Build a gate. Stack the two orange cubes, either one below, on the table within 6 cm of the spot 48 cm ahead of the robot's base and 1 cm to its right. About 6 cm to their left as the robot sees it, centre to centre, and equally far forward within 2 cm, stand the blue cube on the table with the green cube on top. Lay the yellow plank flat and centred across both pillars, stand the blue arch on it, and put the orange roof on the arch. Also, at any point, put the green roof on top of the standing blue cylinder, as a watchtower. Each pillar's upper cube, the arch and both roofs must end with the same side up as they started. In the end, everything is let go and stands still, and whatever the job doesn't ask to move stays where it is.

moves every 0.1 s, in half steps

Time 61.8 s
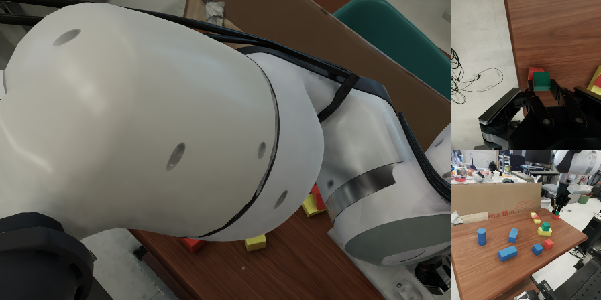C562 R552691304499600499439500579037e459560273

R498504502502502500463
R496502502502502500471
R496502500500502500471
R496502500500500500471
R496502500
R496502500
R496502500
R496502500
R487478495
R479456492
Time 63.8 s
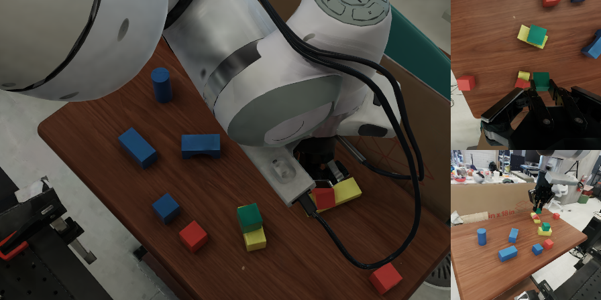C562 R519679337498600502442497581029e440544282

R374478598496506496490
R376478598496506496490
R376478600496506496490
R378478602496506496490
R379480604496506496490
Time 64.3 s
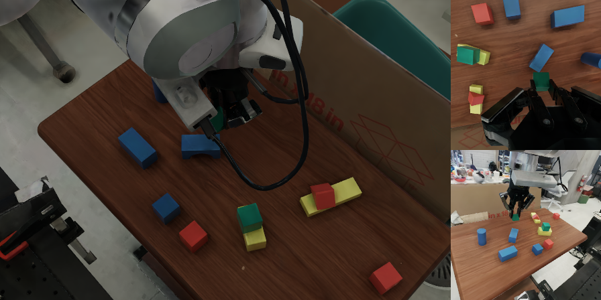C562 R493679360498600501444498583029e429543290

R381482606496506496490
R392482600496506496490
R404484597496506496490
R436488573496506496490
R461494553494504497490
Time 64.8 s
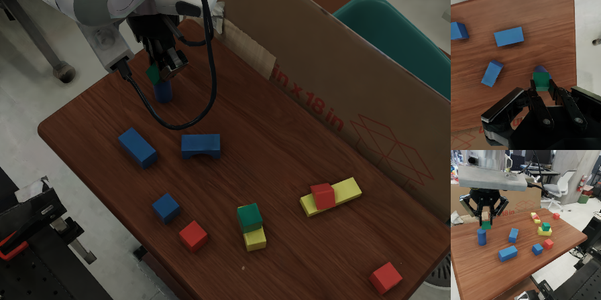C562 R472678378498600503447497585029e421543295

R491496527494504497490
R509494509492502497490
R514492500492502497490
R516490498492502497490
R514490496492500499490
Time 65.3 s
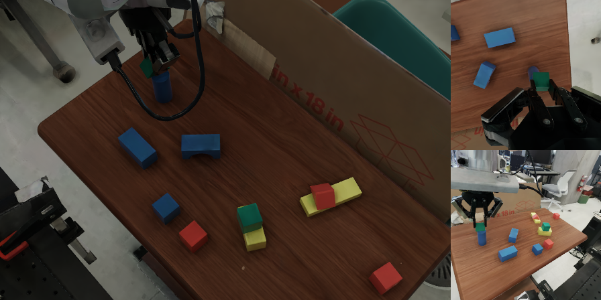C562 R469678382499600503448497585029e420544297

R514490496492500499490
R512492497494500499490
R508494497
R504498498
hold
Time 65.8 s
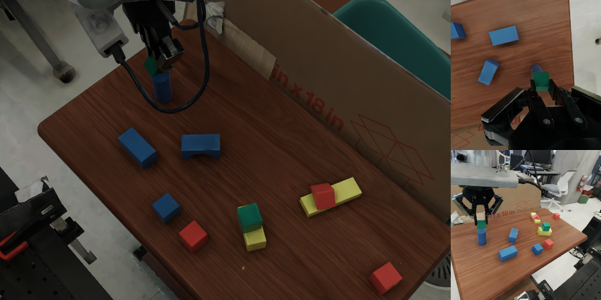C562 R471677381500600500448500585029e420545297

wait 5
R498512500
R498526500
R498538502
R500544504
R501532508
